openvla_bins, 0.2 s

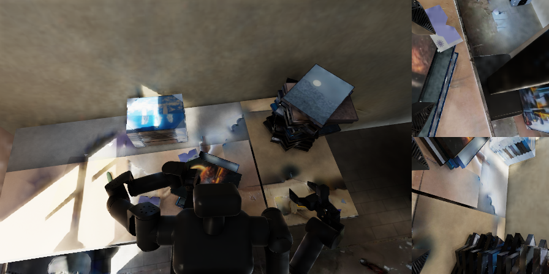R 472 250 1265, -30 -40 86, 94 -30 19, 103. L -16 369 1284, 20 70 68, -96 0 28, 94. Camera 1538, 1 -46 -89

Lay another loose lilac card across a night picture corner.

128 128 128 128 128 128 255 125 122 135 106 121 92 233
